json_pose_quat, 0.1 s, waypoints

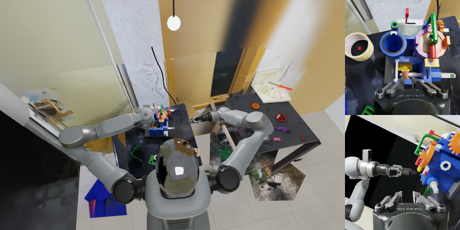R 447 -92 175, -16 99 1, 40 7 -91, 25. L 455 123 152, 35 -5 -94, -6 -100 4, 17. Camera -173 16 1247, 54 -3 -84, -8 -100 -2
{"right": {"position": [0.447, -0.092, 0.175], "rotation": [0.704, -0.675, -0.201, -0.091], "gripper": 0.025}, "left": {"position": [0.455, 0.123, 0.152], "rotation": [0.023, 0.983, -0.024, 0.178], "gripper": 0.017}}

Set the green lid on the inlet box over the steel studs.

{"right": {"position": [0.444, -0.099, 0.182], "rotation": [0.701, -0.678, -0.200, -0.094]}, "left": {"position": [0.454, 0.122, 0.152], "rotation": [0.021, 0.983, -0.026, 0.180], "gripper": 0.018}}
